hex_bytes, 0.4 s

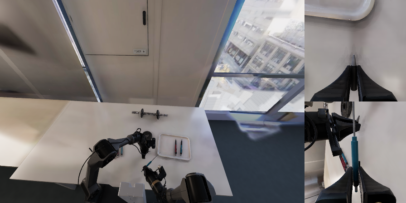R -36 870 238, -47 48 74, 35 87 -35, 9. L -35 927 377, 19 98 -2, -3 -1 -100, 9. Camera 952, 1 71 71, 100 -1 0

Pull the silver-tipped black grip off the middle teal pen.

800800800800800800FFF7F88048068088127F9C7F
